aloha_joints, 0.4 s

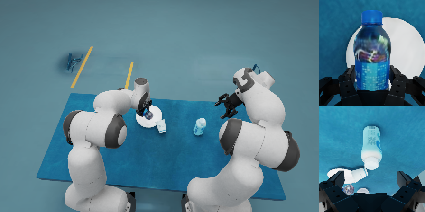R joints -22 10 -5 -113 29 98 -2, 489 -371 252, -11 58 -81, -98 -18 1, 85. L joints -10 21 -5 -119 5 140 -113, 570 100 111, 1 2 -100, 77 -64 0, 52. Camera -84 -15 1134, 57 1 -82, 1 -100 -1
[-0.172, 0.365, -0.093, -2.077, 0.083, 2.445, -1.979, 0.61, -0.389, 0.175, -0.079, -1.969, 0.498, 1.704, -0.043, 1.00]

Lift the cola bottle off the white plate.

[-0.170, 0.339, -0.103, -2.120, 0.087, 2.504, -1.921, 0.44, -0.386, 0.169, -0.070, -1.974, 0.501, 1.711, -0.056, 0.69]
